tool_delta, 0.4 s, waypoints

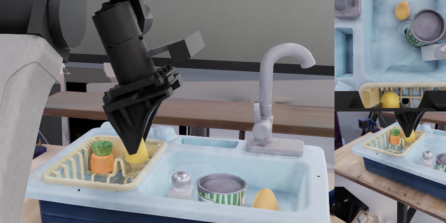R -49 253 714, 36 93 -8, -27 2 -96, 27. Camera 356, 0 28 96, 100 0 0

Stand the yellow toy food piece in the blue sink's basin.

R519498455511500504473
